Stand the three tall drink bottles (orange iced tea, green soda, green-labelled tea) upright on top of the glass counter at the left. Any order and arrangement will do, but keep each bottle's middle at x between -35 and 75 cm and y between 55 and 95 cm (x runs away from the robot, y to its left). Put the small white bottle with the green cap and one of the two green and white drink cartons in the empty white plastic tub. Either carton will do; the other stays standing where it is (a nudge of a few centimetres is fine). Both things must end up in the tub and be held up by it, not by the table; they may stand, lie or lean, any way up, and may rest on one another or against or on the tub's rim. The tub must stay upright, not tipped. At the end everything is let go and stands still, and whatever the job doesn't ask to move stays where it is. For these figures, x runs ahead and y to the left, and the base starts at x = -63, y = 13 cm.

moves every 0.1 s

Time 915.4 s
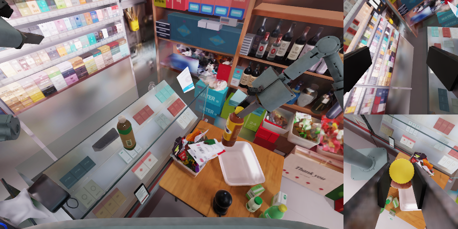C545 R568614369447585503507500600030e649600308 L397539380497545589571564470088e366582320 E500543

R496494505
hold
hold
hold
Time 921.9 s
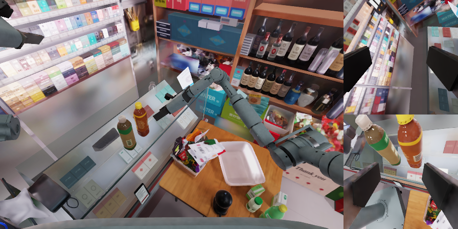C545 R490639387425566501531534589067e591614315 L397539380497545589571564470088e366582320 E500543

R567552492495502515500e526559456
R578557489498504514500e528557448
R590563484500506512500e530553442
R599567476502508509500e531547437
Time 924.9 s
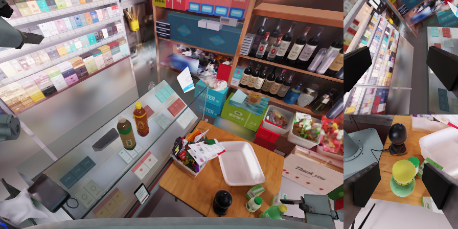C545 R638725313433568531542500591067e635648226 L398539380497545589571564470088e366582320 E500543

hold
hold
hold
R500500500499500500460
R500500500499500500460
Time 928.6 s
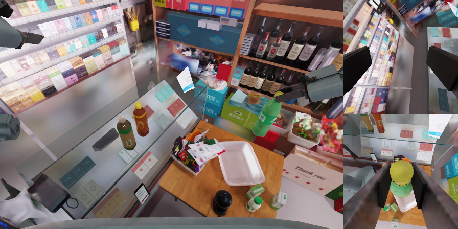C545 R608603383435569532545501589030e652613297 L397539380497545589571564470088e366582320 E500543

R488483518
R496494505
hold
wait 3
R493501506500500501490e496500503
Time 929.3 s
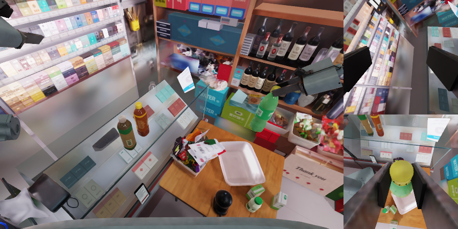C545 R606601386434568532545502589030e649610302 L398539381497545589571564470088e366582320 E500543

R474505522499501505490e483502511
R447511542497502509490e466503521
R418517557495502511490e449500530
R391522562495501510490e435496535
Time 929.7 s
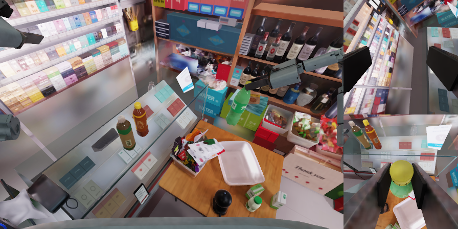C545 R580608406428561532548512587030e633610311 L397539380497545589571564470088e366582320 E500543

R368524557495500507490e425489535
R353526545496498502490e419481533
R347526530498497497490e417474527
R353522514502496493490e420470520
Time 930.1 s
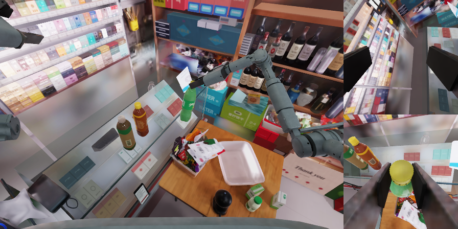C545 R521620424427562529547515587030e602602323 L397539380497545589571564470088e366582320 E500543

R370519502505496491490e428469512
R394516494506496491490e440472505
R423509491507496492490e455477501
R456504493505498495490e474486500
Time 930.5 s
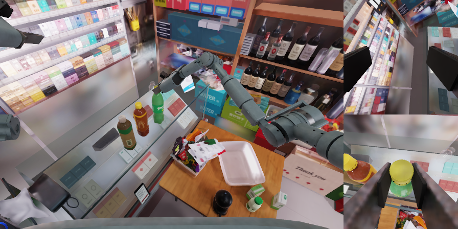C545 R481626422433568531544502590030e579592325 L397539380497545589571564470088e366582320 E500543

R483501497e490494500
R497500500
hold
hold
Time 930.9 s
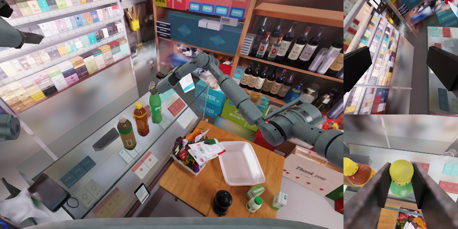C545 R479627422434568531544501590030e577591325 L397539380497545589571564470088e366582320 E500543

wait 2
R501501500
R500502499
R500502500
R500502500
R501503500
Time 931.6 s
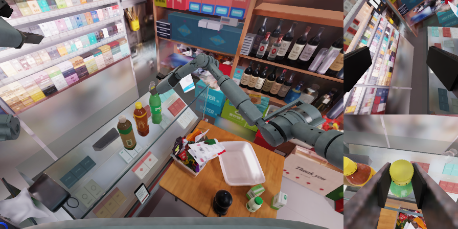C545 R479628422434568531544501590030e577592325 L397539380497545589571564470088e366582320 E500543

R501503500
R500502500
R500502500
R500500500
R500500500
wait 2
R500501500500500500540
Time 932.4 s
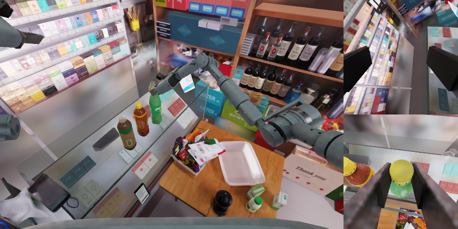C545 R479628422434568532544501590033e577592325 L397539380497545589571564470088e366582320 E500543

R501500500500500500540
R501500500500500500537
R500501500500500500516
hold
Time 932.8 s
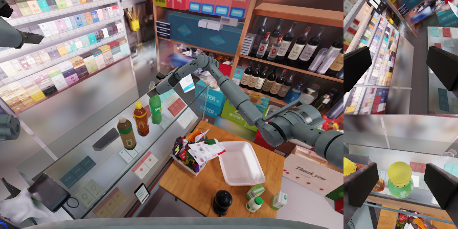C545 R479627422434568532544501590073e578592325 L397539380497545589571564470088e366582320 E500543

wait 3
R511486495
R522471490
R528464489
R529462488
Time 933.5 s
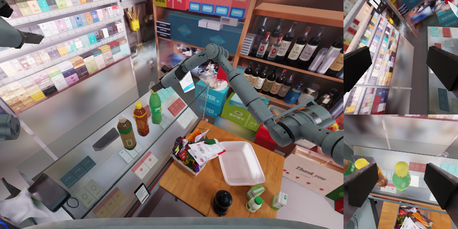C545 R487615418433567532544501590073e585593326 L397539380497545589571564470088e366582320 E500543

R518478494
R506494500
hold
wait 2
R506506502499502500500e504503499
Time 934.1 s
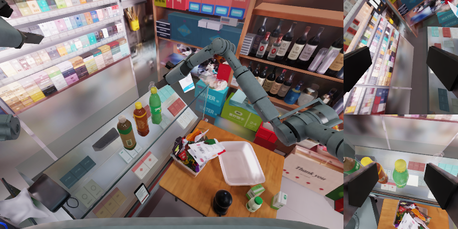C545 R490611417434567532544501590073e590594326 L397539380497545589571564470088e366582320 E500543

R523522508498506499500e515511496
R546545513497511498500e530523491
R570568514495516497500e545534484
R589588508493520495500e557540476
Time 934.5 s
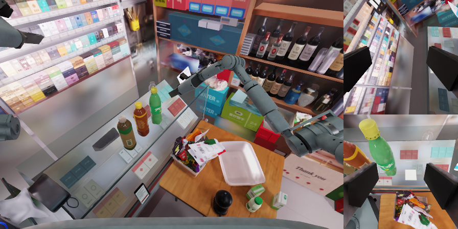C545 R512633422443571540561504579073e604604321 L397539380497545589571564470088e366582320 E500543

R603602497493522494500e567542466
R613611480492522493500e575541454
R620615460491522492500e579535444
R571567470495512495500e547518464
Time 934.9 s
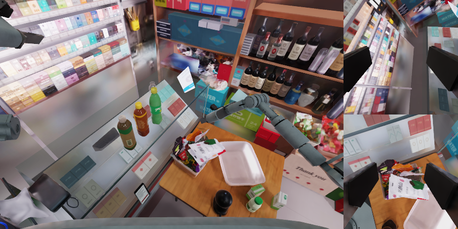C545 R556675413464581547582505556073e632619303 L398539381497545589570564470088e366582320 E500543

R570565458495510494500e548511460
R593583433494515493500e566508441
R569562448494509494500e545504458
R561551441494507495500e541497458
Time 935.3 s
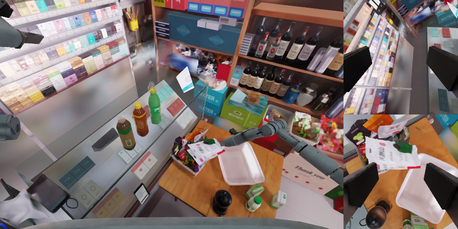C545 R584700393476586546590502543073e653621285 L397539380497545589571564470088e366582320 E500543

R576561414493511495500e555488442
R586567390490510493500e560477435
R571548394490508495500e550470444
R558535403491506496500e540468454
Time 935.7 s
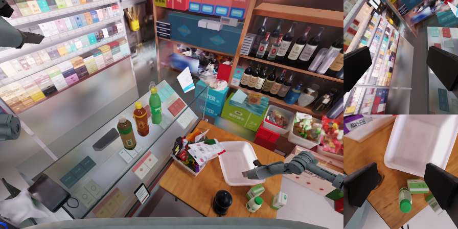C545 R615722353489592537595500530073e673612263 L398539381497545589571564470088e366582320 E500543

R545523417492504497500e531469465
R532514437493503498500e521475476
R518507462496502499500e512484487
R507503485e505494495
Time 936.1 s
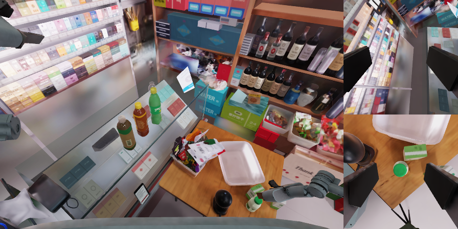C545 R626727331492595531597500526073e681603254 L398539381497545589571564470088e366582320 E500543

R502501497
hold
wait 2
R500507501e497505500
R499526504e490517501
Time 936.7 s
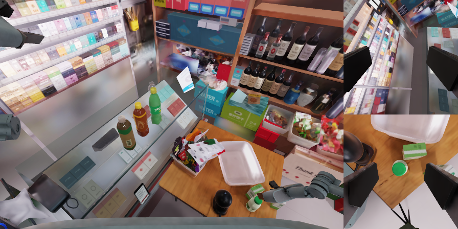C545 R626730331492595531597499526073e680605254 L398539381497545589571564470088e366582320 E500543

R498546504501500501500e481529502
R495555500e476534501
R495552495500499500500e476532501
R495535495e483521501
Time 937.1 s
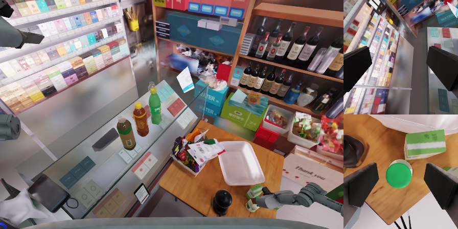C545 R625750331491594532596500527073e673616254 L398539381497545589571564470088e366582320 E500543

R497514497e493509501
R499503499
hold
hold
hold
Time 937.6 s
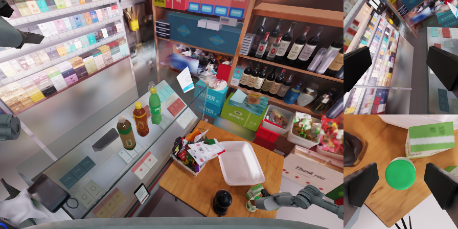C545 R625752331491594532596500527073e671618254 L398539381497545589571564470088e366582320 E500543

R499500500500500500460
R500500500500500500460
R500500500500500500460
R500500500500500500461
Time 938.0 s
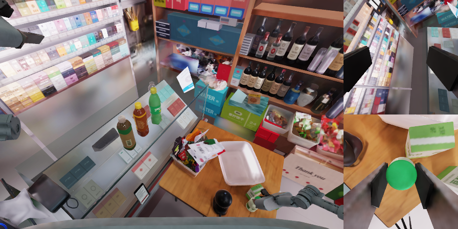C545 R625752331491594532596500527040e671618254 L398539381497545589571564470088e366582320 E500543

R500500500500500500461
R500500500500500500461
R497490501
R495479502
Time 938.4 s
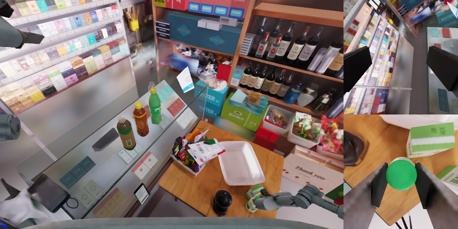C545 R624750330491595531596500527040e672618254 L398539381497545589571564470088e366582320 E500543

R485468506
R477461510
R473458519501501500490
R474459526
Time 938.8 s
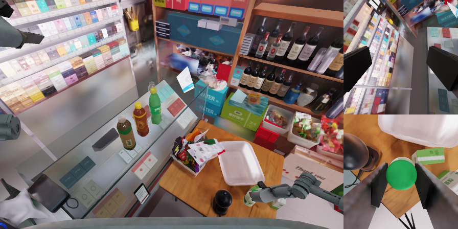C545 R615734335493595531597499526040e673614257 L398539381497545589571564470088e366582320 E500543

R480460534
R487461540
R497466538
R502471535
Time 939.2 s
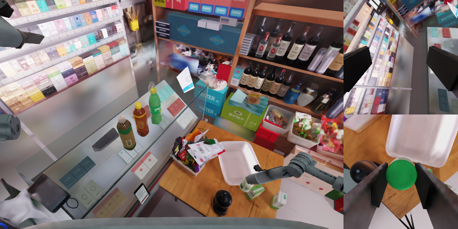C545 R611719350492594532597500526040e672613264 L398539381497545589571564470088e366582320 E500543

R502484520
R501495507
hold
hold
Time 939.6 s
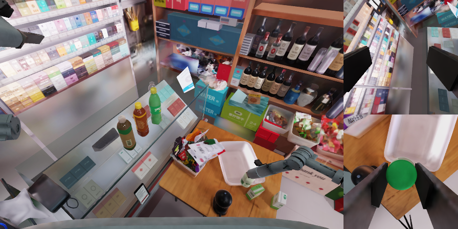C545 R612717354492594532597499526040e672612267 L398539381497545589571564470088e366582320 E500543

hold
hold
R503502508501503500490e496504502
R511507529503508500490e487514506
R521514551505514499490e475525510
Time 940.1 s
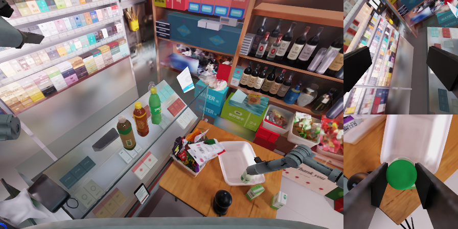C545 R616719362496593535598498518039e668616268 L398539381497545589571564470088e366582320 E500543

R529522560505519500490e464533513
R533531554504523501490e456537513
R534541538501525501490e451536512
R528550516497524502490e450533511
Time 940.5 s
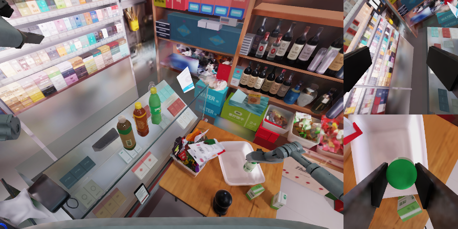C545 R631733382508592539599498484039e651630273 L398539381497545589571564470088e366582320 E500543

R518552498495521503490e454527508
R508545487495516503490e463519505
R501529488496510503490e477511503
R499511495498504501490e490504502
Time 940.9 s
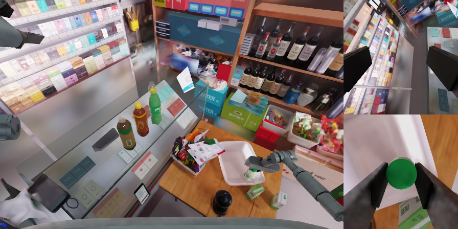C545 R635749377512595530593499464039e638637275 L398539381497545589571564470088e366582320 E500543

R499502500
hold
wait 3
R499501500
R499502500
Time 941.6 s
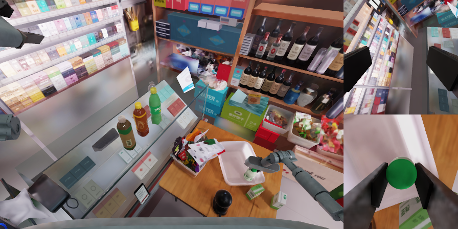C545 R635750377513595530593499464039e637638275 L398539381497545589571564470088e366582320 E500543

R500502500
R500502500
R500503499
R500503500
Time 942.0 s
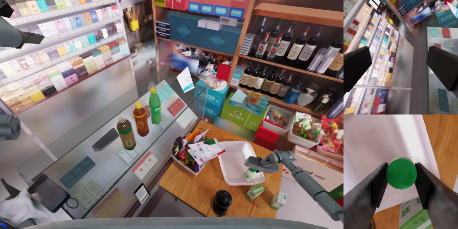C545 R635751377513595530593499464039e637638275 L398539381497545589571564470088e366582320 E500543

R500502500
R500502500
R500502500
R500503500
